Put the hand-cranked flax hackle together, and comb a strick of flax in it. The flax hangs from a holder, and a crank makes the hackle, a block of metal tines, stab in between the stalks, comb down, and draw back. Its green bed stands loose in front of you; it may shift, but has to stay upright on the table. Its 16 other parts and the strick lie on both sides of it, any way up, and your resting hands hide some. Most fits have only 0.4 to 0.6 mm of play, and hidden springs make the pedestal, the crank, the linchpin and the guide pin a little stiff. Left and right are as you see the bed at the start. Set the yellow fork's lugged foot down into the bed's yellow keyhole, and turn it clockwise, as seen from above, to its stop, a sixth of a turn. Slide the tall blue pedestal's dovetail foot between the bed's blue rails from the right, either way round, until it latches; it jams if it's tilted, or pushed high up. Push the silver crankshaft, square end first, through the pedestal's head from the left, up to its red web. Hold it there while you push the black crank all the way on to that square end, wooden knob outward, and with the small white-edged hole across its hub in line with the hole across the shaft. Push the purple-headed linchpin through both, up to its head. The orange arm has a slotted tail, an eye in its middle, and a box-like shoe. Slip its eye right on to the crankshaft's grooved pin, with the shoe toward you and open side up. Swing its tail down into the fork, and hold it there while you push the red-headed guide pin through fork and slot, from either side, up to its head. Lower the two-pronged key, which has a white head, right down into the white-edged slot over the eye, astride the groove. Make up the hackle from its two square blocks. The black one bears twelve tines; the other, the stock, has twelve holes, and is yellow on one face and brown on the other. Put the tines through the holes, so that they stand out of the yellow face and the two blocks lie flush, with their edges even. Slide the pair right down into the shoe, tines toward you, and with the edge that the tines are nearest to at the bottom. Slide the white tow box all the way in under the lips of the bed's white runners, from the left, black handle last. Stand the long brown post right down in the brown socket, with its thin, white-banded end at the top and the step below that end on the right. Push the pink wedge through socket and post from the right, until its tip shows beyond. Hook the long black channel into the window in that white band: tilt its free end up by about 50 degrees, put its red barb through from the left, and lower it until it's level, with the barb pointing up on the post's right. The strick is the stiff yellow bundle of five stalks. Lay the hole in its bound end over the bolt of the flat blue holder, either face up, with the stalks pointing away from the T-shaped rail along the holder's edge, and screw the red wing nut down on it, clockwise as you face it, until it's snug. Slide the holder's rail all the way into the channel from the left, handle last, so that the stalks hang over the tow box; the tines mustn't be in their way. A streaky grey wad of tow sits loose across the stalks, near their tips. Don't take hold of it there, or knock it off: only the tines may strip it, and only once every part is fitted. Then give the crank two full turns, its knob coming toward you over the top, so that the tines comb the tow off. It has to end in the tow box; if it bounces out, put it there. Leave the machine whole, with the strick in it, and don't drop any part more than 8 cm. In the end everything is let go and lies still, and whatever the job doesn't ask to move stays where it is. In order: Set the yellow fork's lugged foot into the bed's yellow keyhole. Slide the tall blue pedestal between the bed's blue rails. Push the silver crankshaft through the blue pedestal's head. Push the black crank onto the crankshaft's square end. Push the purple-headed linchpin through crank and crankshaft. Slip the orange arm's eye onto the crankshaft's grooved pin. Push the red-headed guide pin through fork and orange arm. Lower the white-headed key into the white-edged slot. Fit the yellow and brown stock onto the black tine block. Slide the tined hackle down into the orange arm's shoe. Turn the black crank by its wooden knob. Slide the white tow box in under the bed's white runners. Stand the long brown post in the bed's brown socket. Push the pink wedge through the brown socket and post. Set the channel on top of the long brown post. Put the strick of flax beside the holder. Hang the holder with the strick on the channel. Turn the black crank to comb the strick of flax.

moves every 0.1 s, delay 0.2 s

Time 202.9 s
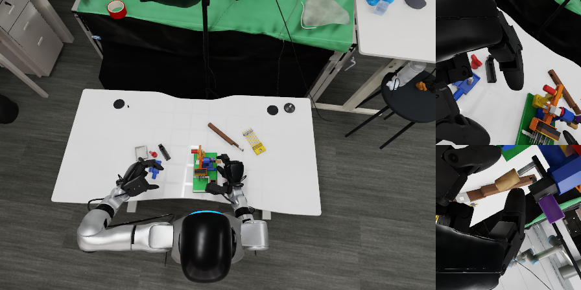C569 R501756330450562561499430571036e528734255 L442728306570571494483508402056e411679254

R500500500500500500505
R500500500500500500505
R503495496500500500505
R507491492500500500505
R509489490501500500505
R510489492501501500505
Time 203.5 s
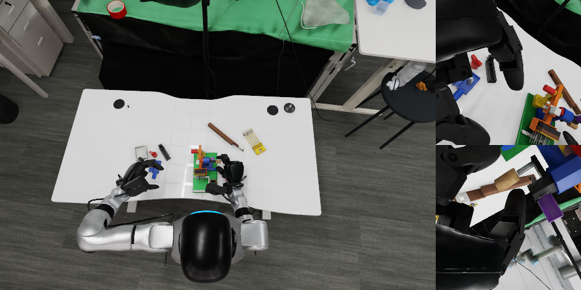C569 R501755328449562560499430571037e528734253 L442728306570571494483509402056e411679254

R506493495500501500505
R503496498500500500505
R502499500
hold
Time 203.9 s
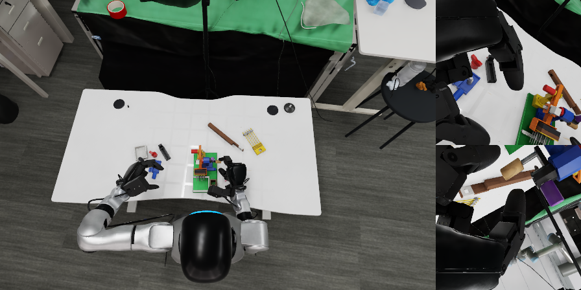C569 R503752326450561561499429571037e529733250 L442728306570571494483509402056e411679254

hold
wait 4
L493507506498489500500
L487513511497477501500
L483518514495469501496
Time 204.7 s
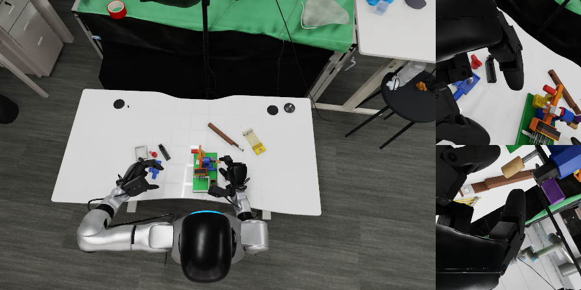C569 R504752326450561561499429571037e530733250 L441728307570572496486509401056e411679254

L482519514494467501500
L481520514494467501495
L481520514494467502500
L482520514493467502494
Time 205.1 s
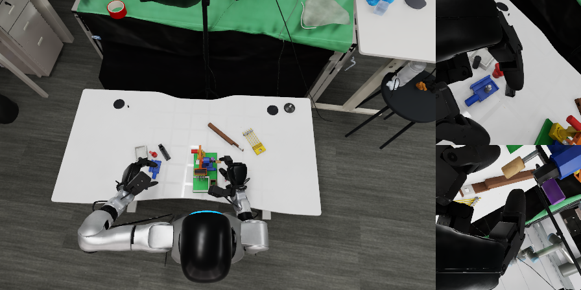C569 R504752326450561561499429571037e530733250 L435734312566573519524504403056e411682254

L482520514493467502495
L481519514493467502493
L481519513494467502494
L479519513494467503493
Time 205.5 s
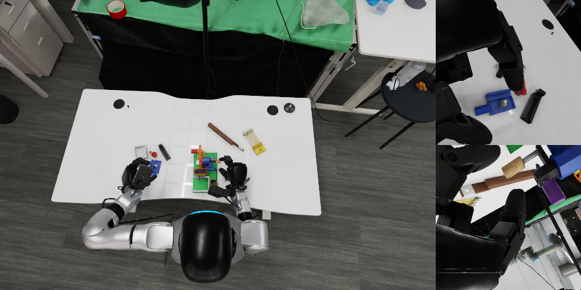C569 R504752326450562561499429571037e530733250 L429741318553576538560498420051e411690256

L479519513494467503494
L478518514493467503492
L477517514493467503494
L477517513494467503493
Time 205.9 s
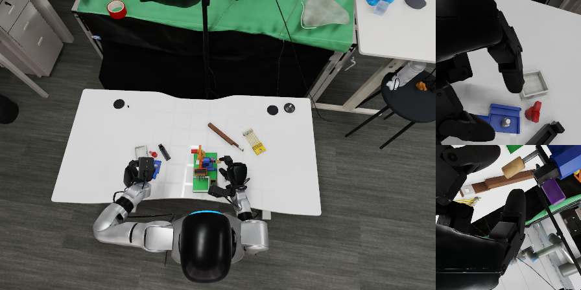C569 R504752326450562561499429571037e530733249 L424748323533580550587495451043e415701262

L477517513494467503495
L477517513494467503493
L477517514494467504494
L478515511495469504493e555538525
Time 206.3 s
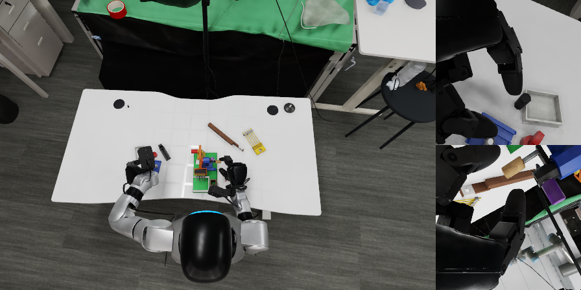C569 R504752326450562561499429571037e530733249 L417755329511584553599495488037e423711271

L480514508495471505495e554529526
L472509493493477506500
L471500491494488507500
L492497499499499503500
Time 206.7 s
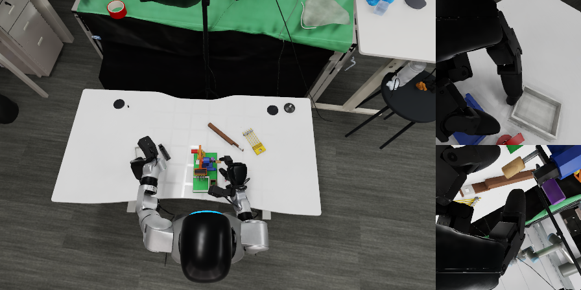C569 R504752326450562561499429571037e530733249 L413760333492587549598496522031e436718279

L500496504501502502500
L501496505501503502500
L502495506501503503500
L502495505501502502500
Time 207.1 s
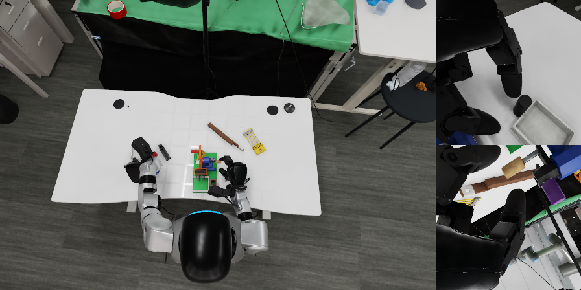C569 R504752326450562561499429571037e530733249 L410761331490588547597498524031e437718281

L501496504
L501498502
hold
hold
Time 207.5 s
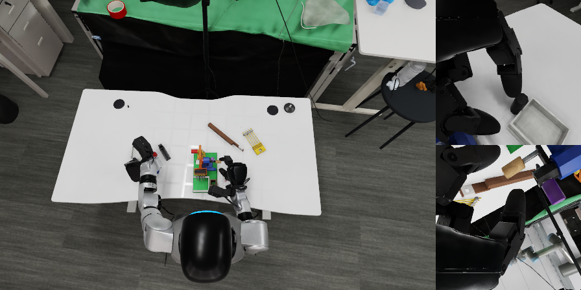C569 R504752326450562561499429571038e530733249 L411760332490587548597499523031e437718281

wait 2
L491492500501508500500
L482484499501515501500
L485491499500515500500
L496502500500511498500
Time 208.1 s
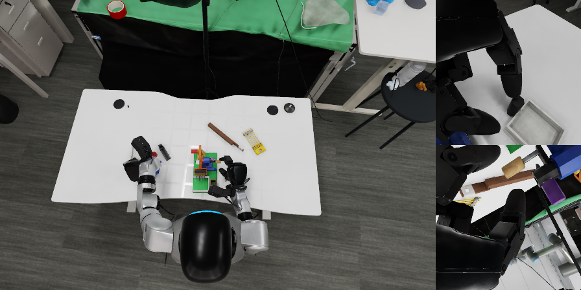C569 R504752326450562561499429571038e530733249 L406757332491586550599501515031e435717279

L499509499500506498500
L493508498500504500500
L492508498500504500500
L492508497499503501500
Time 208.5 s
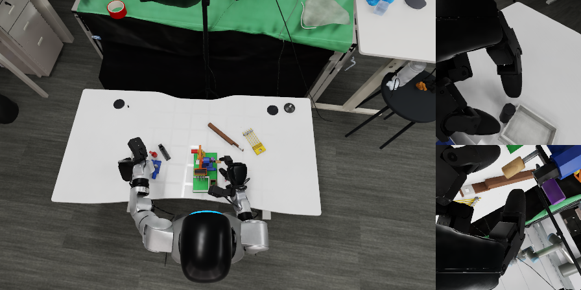C569 R504752326450562561499429571038e530733249 L406758333498586551600499504031e431716277

L494505498
L495503497
L496501498
L497500499
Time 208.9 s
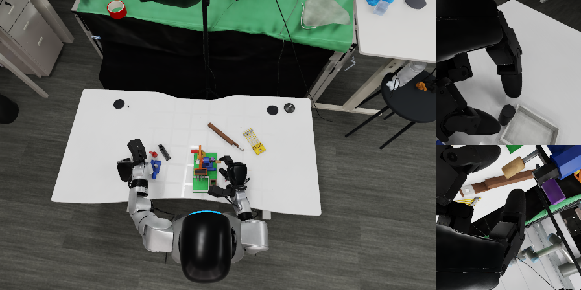C569 R504752326450562561499429571038e530733249 L404760332499587550600500501031e431716277

L497500499
L497500498
L498500499
hold
hold
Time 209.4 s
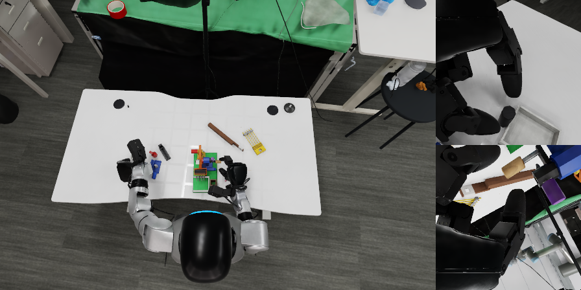C569 R504752326450562561499429571038e530733249 L404759332499587550600500501031e431716278

hold
L499507503
L499514506
L500517507
L500516506
L499510503499500500471
L498505499499501501471
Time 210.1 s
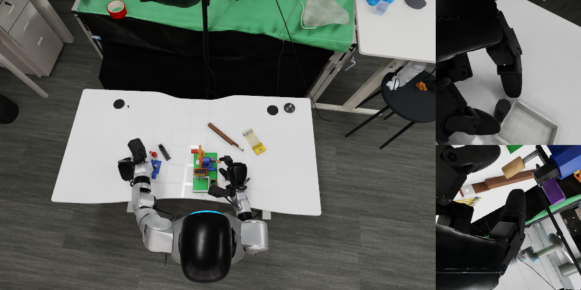C569 R504752326450562561499429571038e530733249 L404764335500586551600499502031e434715281

L500502499499501501483
L502502500499501500489
L502502499499501500489
L502502500499501500489
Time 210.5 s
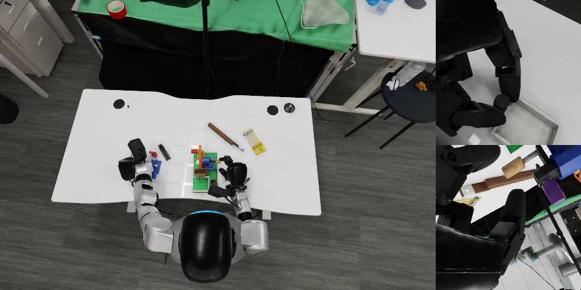C569 R504752326450562561499429571038e530733249 L403765335499586551600499502015e435714283

L504492497
L505483494
L508476495
L509472499
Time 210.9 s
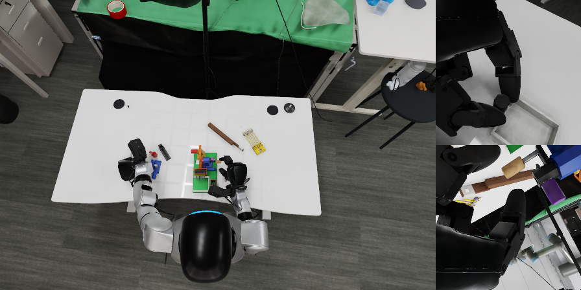C569 R504752326450562561499429571038e530733249 L403764333498587548600501502015e434715281

L505481500
L503490501
L500495501
L499496500
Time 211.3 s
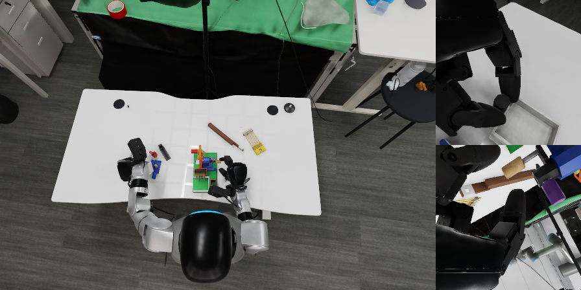C569 R504752326450562561499429571038e530733249 L406757333500587549600500500015e430716276

L498497500
L498497500
L499498501
L499499501
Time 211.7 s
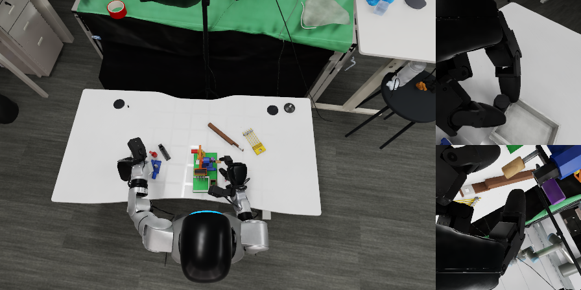C569 R504752326450562561499429571038e530733249 L405757333500587550600500501015e430716276

hold
hold
hold
hold
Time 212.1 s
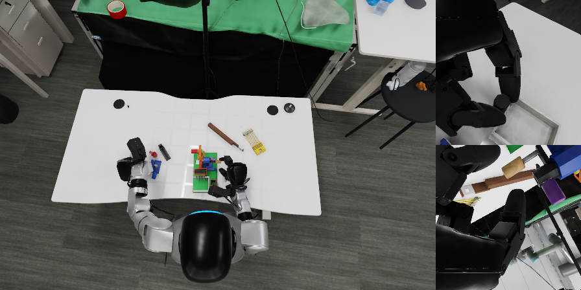C569 R504752326450561561499429571038e531733249 L405757332500587550600499501015e429716274

R503493494496491498500 L511490494505509502490
R507487489491482496500 L521481488509517504490
R508480487490476495500 L532481487511526505490
R507477487489474496500 L537486490511530504490
R507477487489474495500 L537493489510532505490
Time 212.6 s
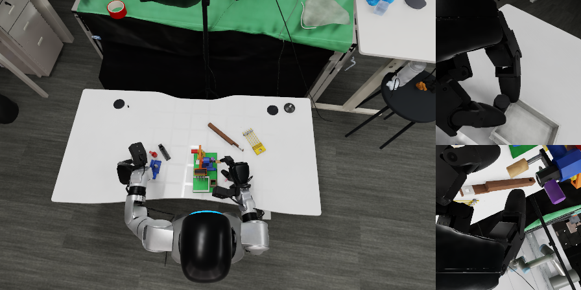C569 R506750323444569545483437576038e536732249 L410753328505584555599504486015e426717266

R508476487489475496500 L536495488510532505490
R509481487488476495500 L535496488508533504490
R510485487487476494500 L533497487506533504490
R511491487487477492500 L532498487503533504490e491488482
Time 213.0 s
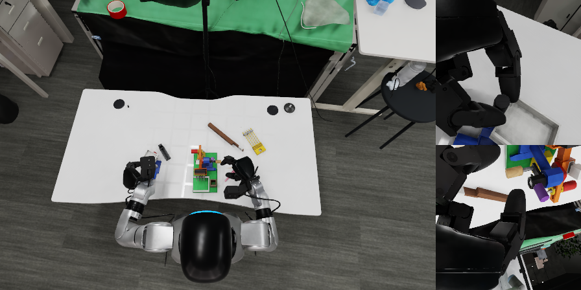C569 R508743318440579514453451574038e547729253 L421752323522579557586511450015e421715255

R512497487486478491500 L531499486501532504490e492488487
R512506486485480488500 L528499486498532504490
R513510487485481487500 L526499486496532504490
R513513487486482486500 L526501485494532504490
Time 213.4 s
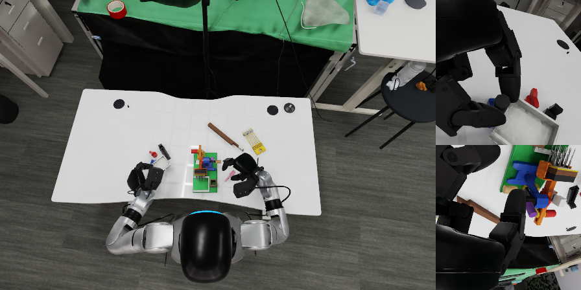C569 R511743313452586484427471562038e554724261 L431751319539580545560515421015e417710251

R514514488486482486500 L526502485494531504490
R513514489487484487500 L526504485494531504490
R512512491488486488500 L525506485493531504490
R509506496493493493500 L523517486491530504490
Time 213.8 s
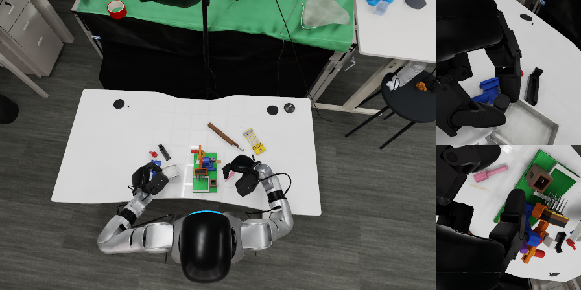C569 R515748307475588459411496545038e556721267 L440751314549584522524511404015e415704252

R506501501497498497500 L520527486490528505490
R504497504 L519524488492519504490
R503496506 L519517488495510503490
R503495507502503501500 L512509492497503502490
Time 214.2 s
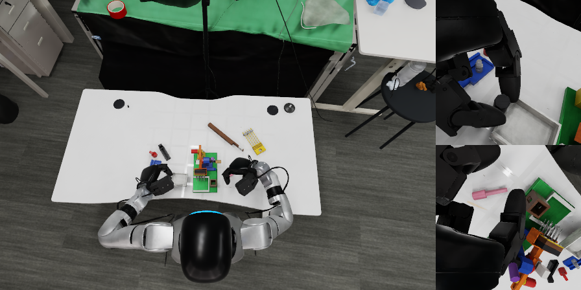C569 R516751304486586451407505537038e556720270 L449757311548587497490502401015e415705256

R503495507502503501500 L506504496
R503496506
R502497505
R501498503
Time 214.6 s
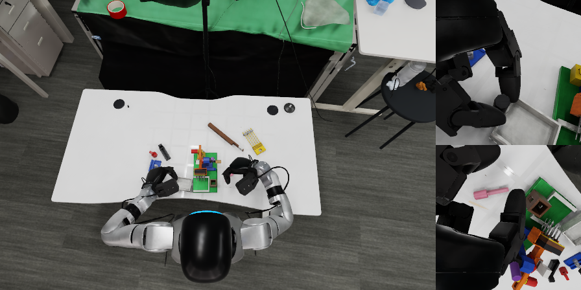C569 R516750305485586452408505538038e556720270 L452759309547588493487499401015e416706257

hold
hold
hold
hold
